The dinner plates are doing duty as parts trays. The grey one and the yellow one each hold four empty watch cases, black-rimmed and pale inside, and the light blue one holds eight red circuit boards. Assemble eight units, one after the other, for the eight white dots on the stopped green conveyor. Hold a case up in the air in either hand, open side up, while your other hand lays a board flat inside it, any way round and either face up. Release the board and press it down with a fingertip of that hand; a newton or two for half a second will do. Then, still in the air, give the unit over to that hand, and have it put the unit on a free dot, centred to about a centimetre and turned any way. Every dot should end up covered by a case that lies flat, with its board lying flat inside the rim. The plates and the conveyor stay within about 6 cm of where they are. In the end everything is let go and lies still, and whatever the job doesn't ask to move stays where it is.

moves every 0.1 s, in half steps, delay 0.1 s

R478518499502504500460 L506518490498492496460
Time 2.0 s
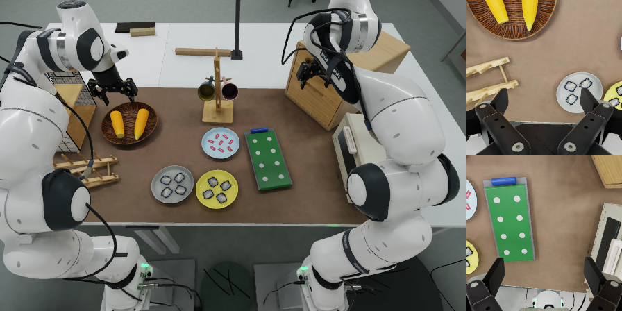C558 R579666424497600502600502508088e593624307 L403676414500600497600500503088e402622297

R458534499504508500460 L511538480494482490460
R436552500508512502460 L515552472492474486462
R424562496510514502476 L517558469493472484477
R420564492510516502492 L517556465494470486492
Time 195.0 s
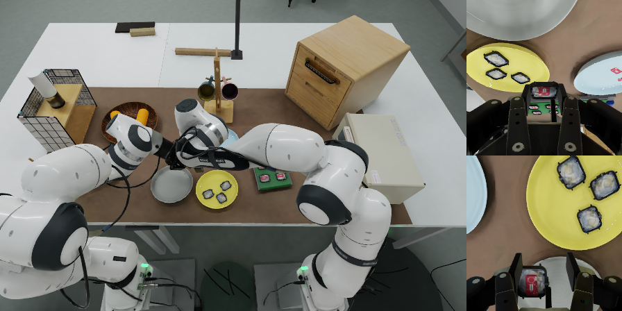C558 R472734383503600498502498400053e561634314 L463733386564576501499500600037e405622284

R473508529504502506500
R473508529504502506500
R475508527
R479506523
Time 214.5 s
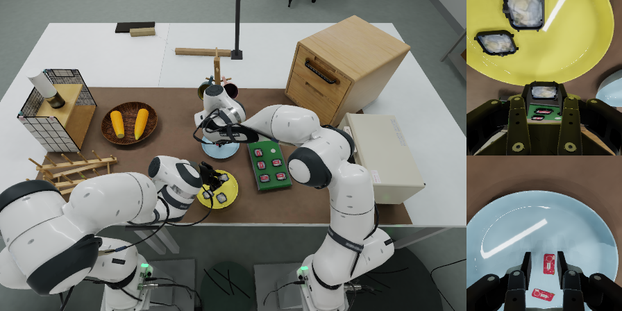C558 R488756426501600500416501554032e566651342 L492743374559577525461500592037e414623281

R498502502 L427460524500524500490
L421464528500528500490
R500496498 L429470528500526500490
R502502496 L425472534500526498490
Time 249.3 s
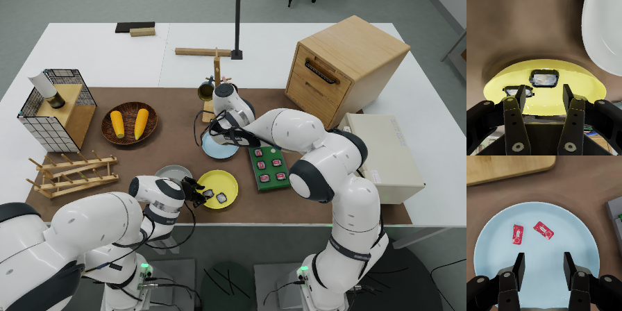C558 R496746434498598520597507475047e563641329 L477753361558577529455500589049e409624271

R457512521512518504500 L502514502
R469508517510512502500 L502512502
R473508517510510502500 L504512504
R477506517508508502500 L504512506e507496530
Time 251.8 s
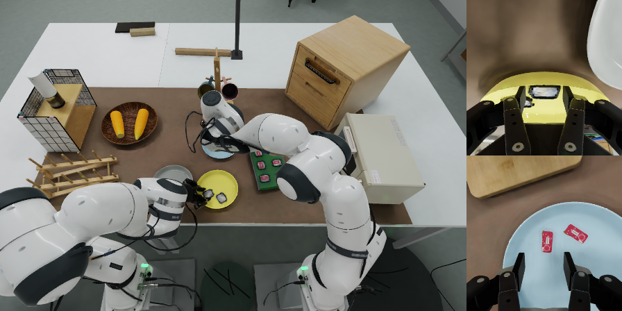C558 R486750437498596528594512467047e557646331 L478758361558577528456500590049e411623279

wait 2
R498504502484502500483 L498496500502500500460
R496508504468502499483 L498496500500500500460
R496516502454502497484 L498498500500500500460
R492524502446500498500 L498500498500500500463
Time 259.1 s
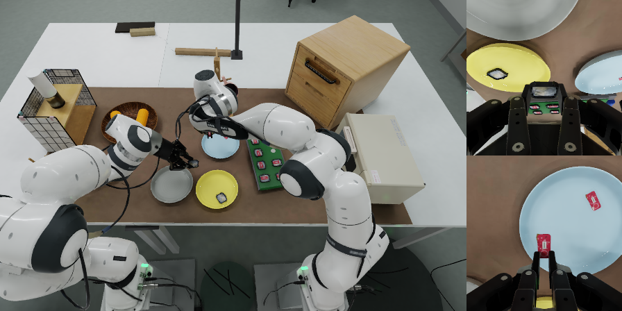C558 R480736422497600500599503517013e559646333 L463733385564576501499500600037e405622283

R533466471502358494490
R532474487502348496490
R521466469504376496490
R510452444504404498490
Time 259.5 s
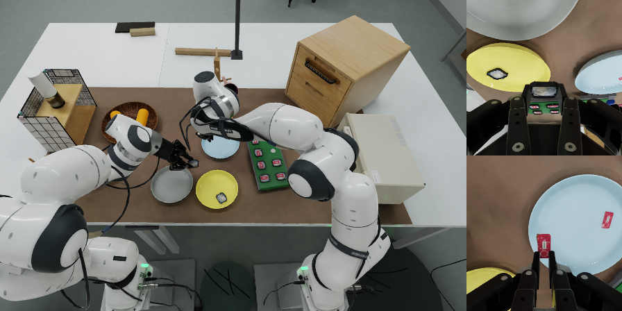C558 R481734417499600498567503574013e562642331 L463733385565576501499500600037e405622283

R506448442506438498490
R504442428506450496490
R504444420508452496490
R510452434508462496490
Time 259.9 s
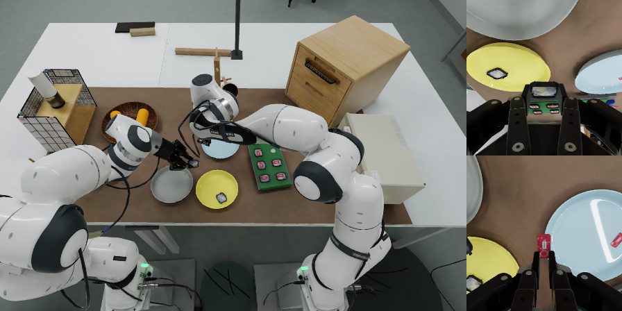C558 R478730407499600496534504594013e565639327 L463733385565576501499500600037e405622283

R506458430508460498490
R504462426508456498490
R506466440506464498490
R498472438506466498490
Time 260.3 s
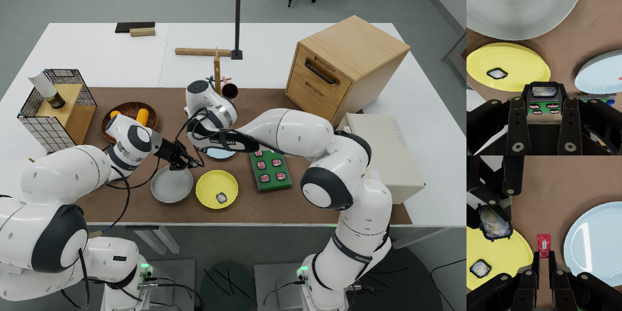C558 R476728397499600497518503598013e566635323 L463733385565576501499500600037e405622283

R492476442506468498490
R492478450506472498490
R487484462506482498490
R487486476508490498490
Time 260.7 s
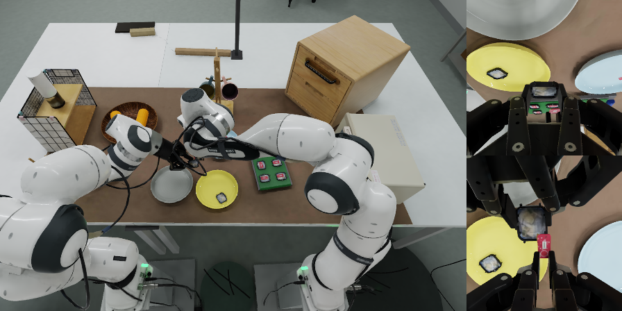C558 R473729389499600496503504600013e567634319 L463733385565576501499500600037e405622283

R492486490508494498490
R498482498508496498490
R504480504508498498490
R506478506506498498490
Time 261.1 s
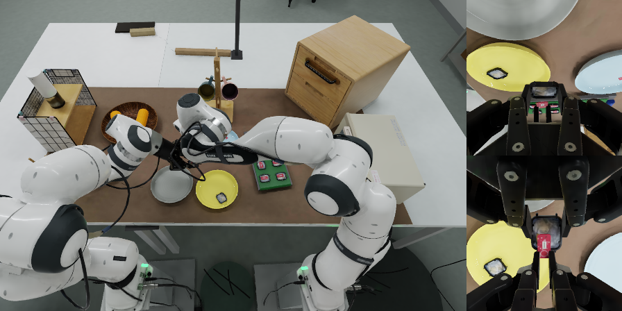C558 R470730385499600497500503600013e566633319 L463733385565576501499500600037e405622283

R508478508506498498490
R508478508506498498490
R508478508506498498490
R500484506506500498490
R496492504
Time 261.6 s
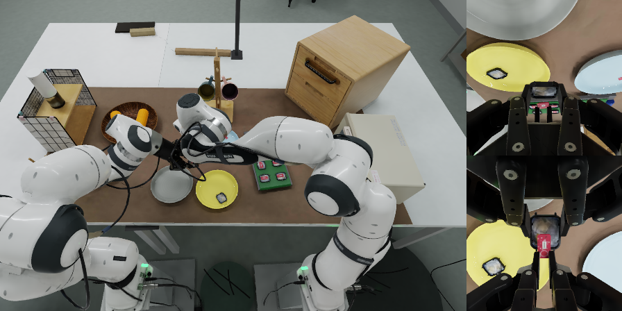C558 R471729386500600498499502600013e566633318 L463733385565576501499500600037e405622283

R490502500
R486508500
R486514500
R488520502
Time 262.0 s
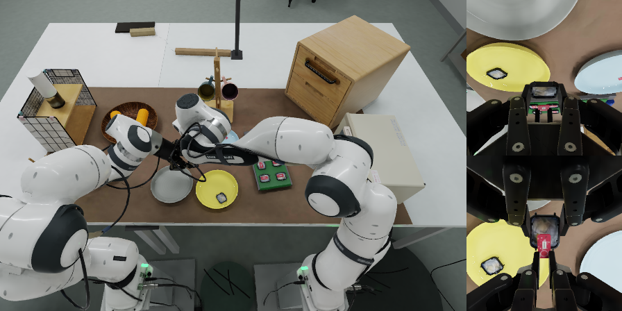C558 R470729386500600500498500600013e566633318 L463733385565576501499500600037e405622283

R488522504
R492520504
R492514504
R494508502
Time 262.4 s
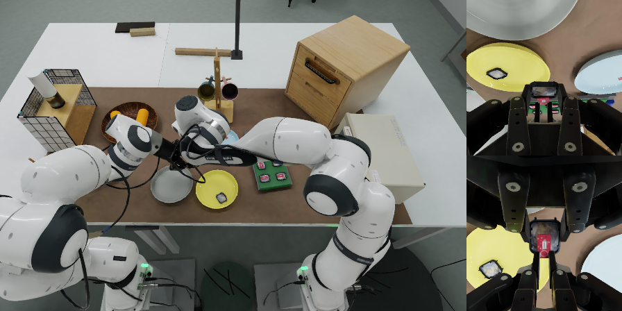C558 R469731386500600499498501600013e566634319 L463733385565576501499500600037e405622283

R494504502
R494504502
R494504502
R494504502
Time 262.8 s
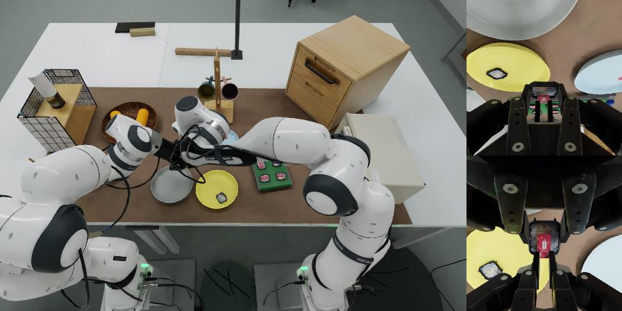C558 R469731386500600500499500600013e565634319 L463733385565576501499500600037e405622283

R496504502
R496502502
hold
hold
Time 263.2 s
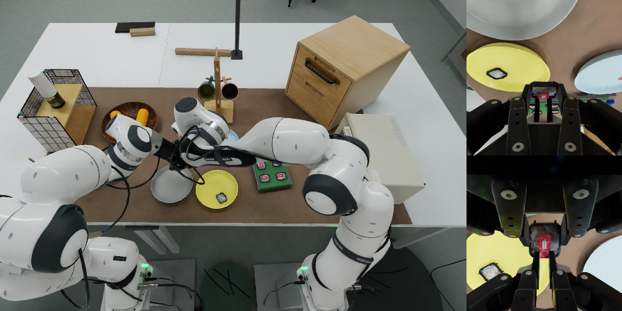C558 R469732386500600500500500600013e565634319 L463733385565576501499500600037e405622283

R498498502
hold
hold
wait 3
R502500500500500500540
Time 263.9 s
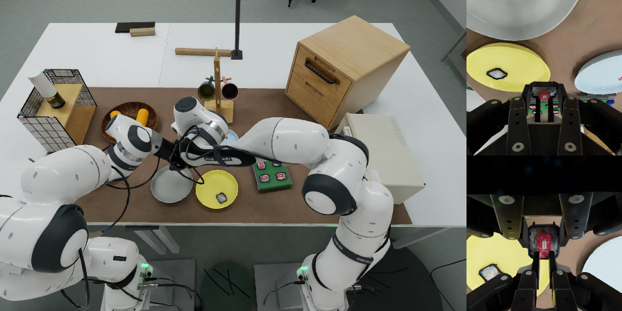C558 R468732386500600500500500600013e565634320 L463733385565576501499500600037e405622283

R502498500500500500540
R502498500500500500540
R502498500500500500527
R502500500500500500515
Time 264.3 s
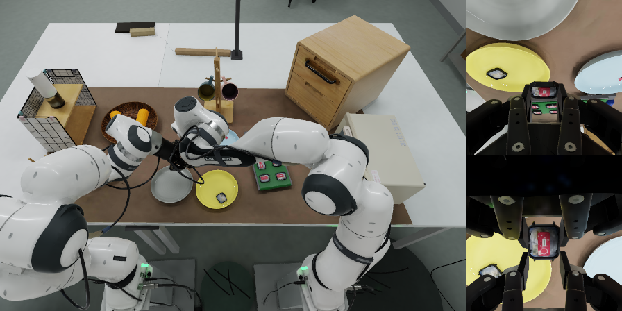C558 R468732386500600500500500600051e565634320 L463733385565576501499500600037e405622283

hold
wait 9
R506496516
R509494534
R505492546
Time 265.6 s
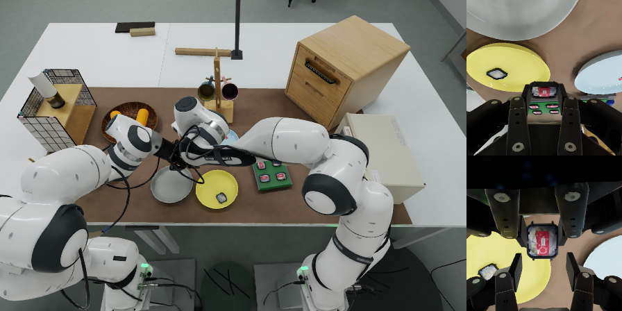C558 R469732387500600500501500600053e565635320 L463733385565576501499500600037e405622283

R498492550
R483498533
R473504517
R474506505496496498500
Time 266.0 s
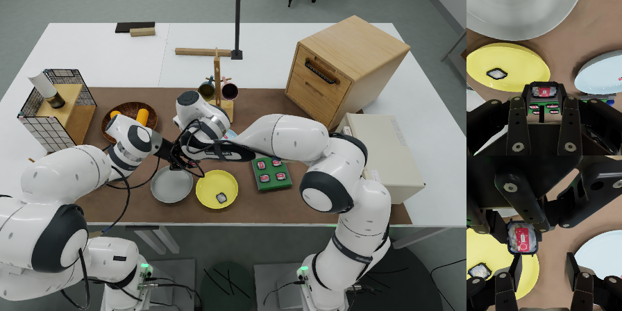C558 R469730393499600501502499600053e564636321 L463733385565576501499500600037e405622283

R480504501496496498500
R486502500
R492500502
R496498502
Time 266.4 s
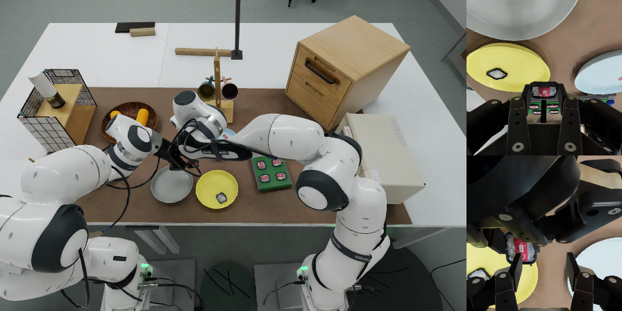C558 R466731393499600500501500600053e563637323 L463733385565576501499500600037e405622283

hold
hold
R496506500
R496510500
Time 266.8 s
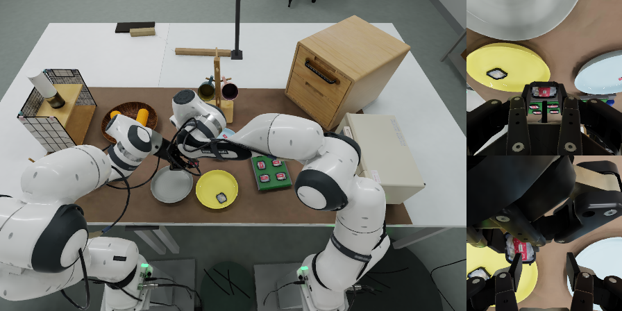C558 R466731393499600500501500600053e562638324 L463733385565576501499500600037e405622283

R498514500
R500516500
R500514500
R498514500
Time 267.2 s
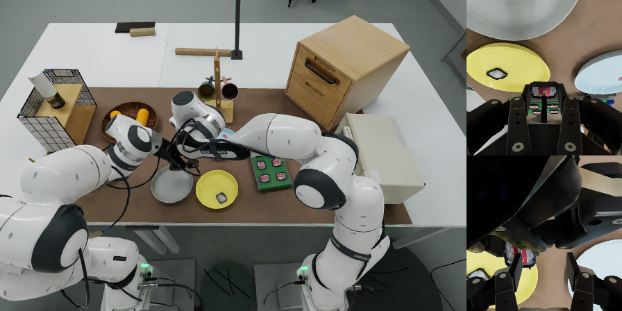C558 R466733393500600499500501600053e562639324 L463733385565576501499500600037e405622283

R498510500
R498508500
R494508502
R490510502
R490510502
R490510500
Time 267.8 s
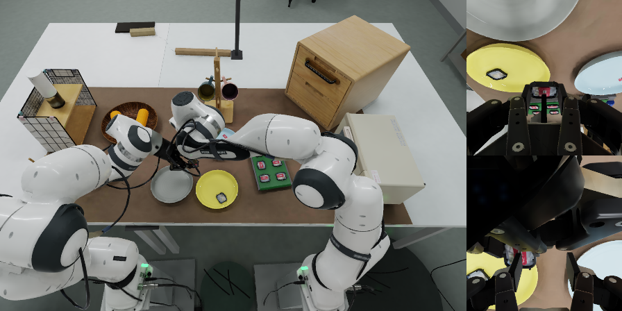C558 R466733393501600499500501600053e561639325 L463733386564577501499500600037e405622284

R490510500
R492510500
R492508500
R494508500
R494508500 L500496500
R496506500 L502496500
R496506500 L502494502
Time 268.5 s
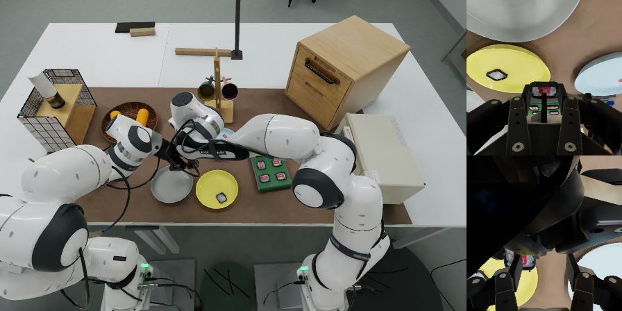C558 R465734393500600499499501600053e561639325 L463733385564577501498500600037e405622284

R498506500 L502494502
R500506500 L502494502
R500506500 L502494502
R500506500 L502494502
R500506500 L502494502
R500506500 L502494502
R500506500 L502494502
R500504500 L502494502
R500506500 L502494502
R504482498 L502494502
R506458498 L502494500
R512450496 L502496500
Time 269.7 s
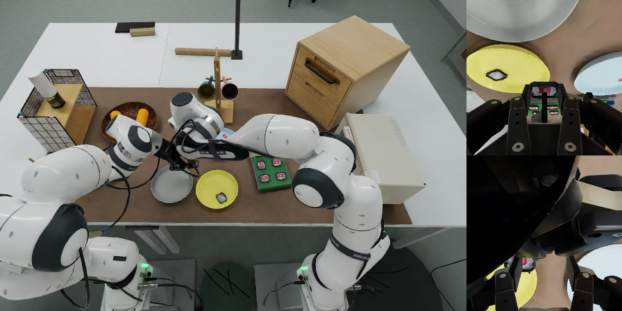C558 R464733394499600500499500600053e561639325 L463733386564577501499499600037e405622284

R518448491 L500500496
R533458469 L496508492
R543466453 L492516490
R545470455 L492518492
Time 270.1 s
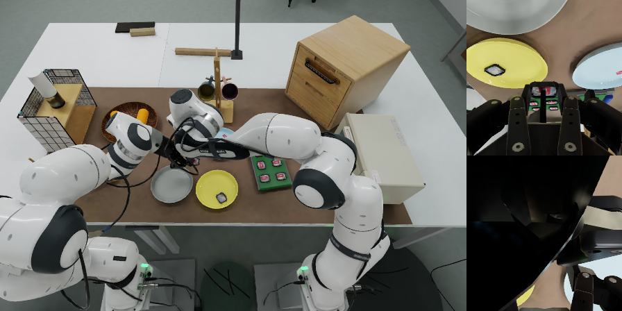C558 R463730394498600501499499600053e561639324 L464730387565576502500498600037e405622283

R545480453 L490520492
R541490455 L490518496
R535490459 L490514500
R533486465 L492510506
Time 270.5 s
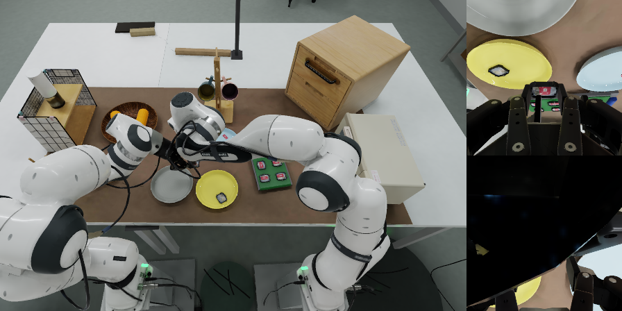C558 R465731390499600501498499600053e563637322 L464732384565576500500501600037e405622283

R533480469 L494504510
R531476473 L496500512
R525476477 L498498510
R518480485 L500498506
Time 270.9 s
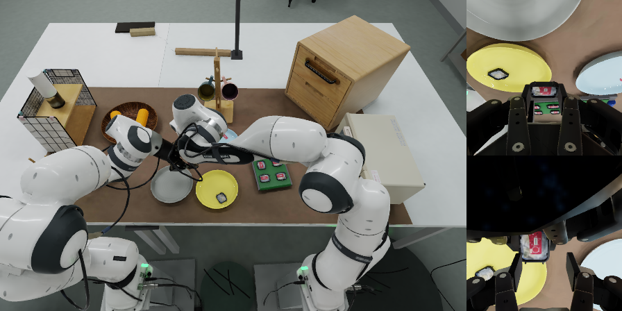C558 R467731388499600500499500600053e564635321 L463733385564577501499500600037e405622283

R512484494 L504498502
R506500502 L506498500
R502514506 L506498500
R496520506 L504500498
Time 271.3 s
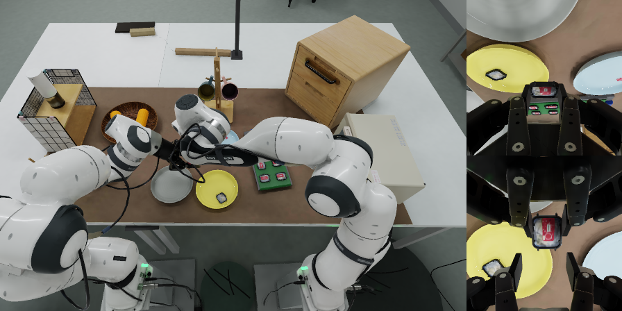C558 R470729385500600500500500600053e566633318 L462733386564577502498499600037e405622283

R492522508 L504500498
R488522510 L504500496
R484524511 L504500496
R482520513 L504500496
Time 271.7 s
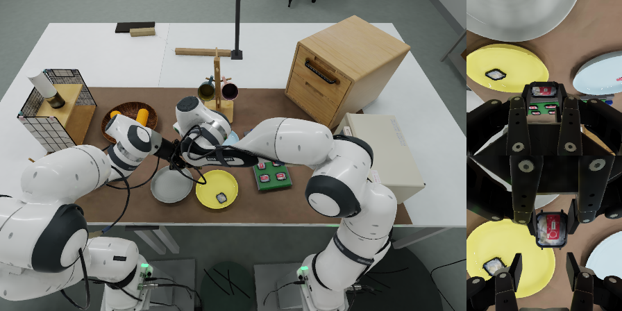C558 R471731384501600499500501600053e566633318 L462733386564577502498499600037e405622283

R480524515 L504500496
R477526517 L504498496
R477524519
R477520519
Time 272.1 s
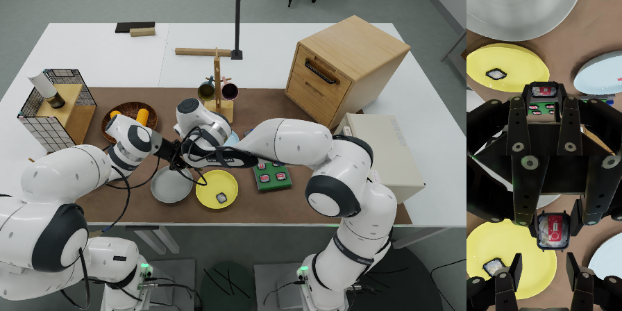C558 R471732384501600498500502600053e566633318 L463733386564576501498500600037e405622283

R477516519
R477514519
R481510517
R486506516
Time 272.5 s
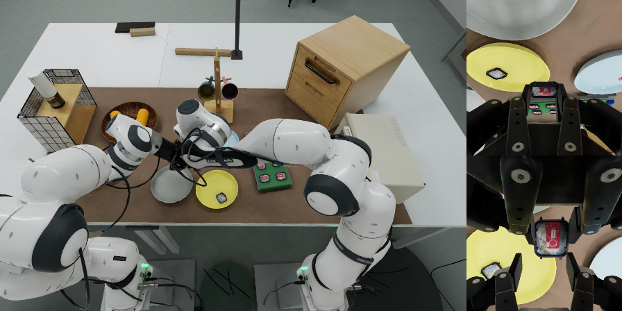C558 R470734384500600498500502600053e566634319 L463733386565576501499500600037e406622283

R490502514
R494498510
R496496506
hold
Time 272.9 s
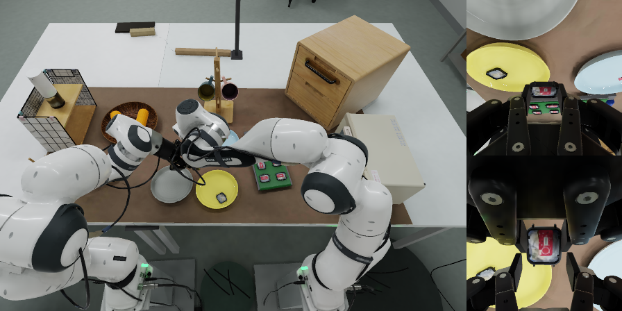C558 R469735386499600499500501600053e565635320 L463733386565576501499500600037e406622283

hold
R502500496
R504500496
R506500496
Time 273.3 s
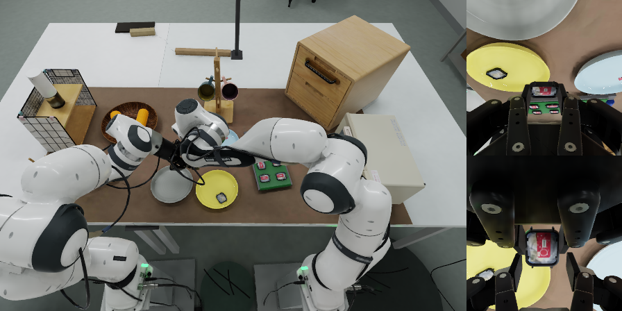C558 R468735387499600500500500600053e565635321 L463733386565576501499500600037e406622283

R506500498
R506500498
R506500498
R504500498
hold
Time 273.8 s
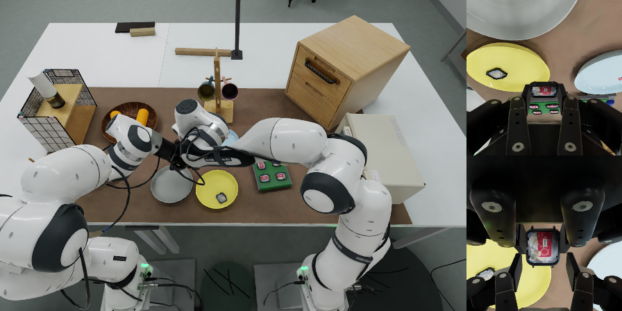C558 R468735387499600499500501600053e564635321 L463733386565576501499500600037e406622283

hold
hold
R502498498500500500460
R502498500500500500460
R502498500500500500460
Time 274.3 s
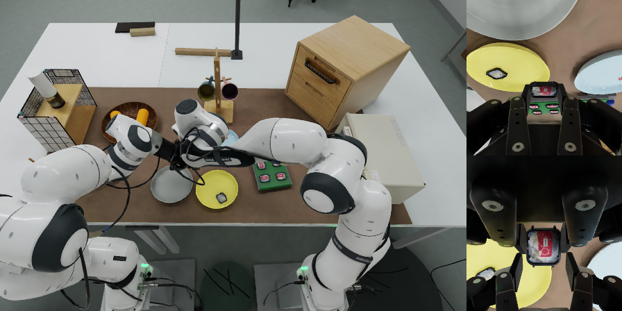C558 R468735386500600499500501600045e564635321 L463733386565576501499500600037e406622283

R502498500500500500463
R502498500500500500464
R502498500500500500464
hold
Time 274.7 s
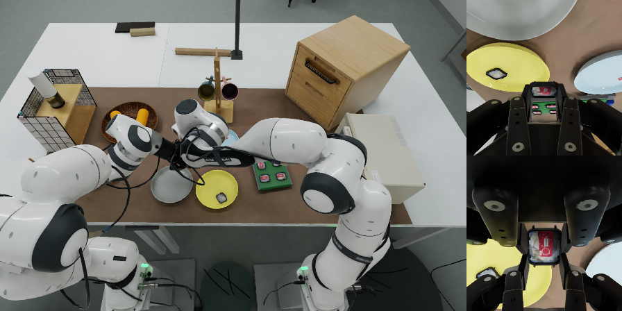C558 R468735386500600499500501600037e564635321 L463733386565576501499500600037e406622283

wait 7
L498502498498500502514
L498502498498500502512
L498502498498500502511
L498502500500500502506
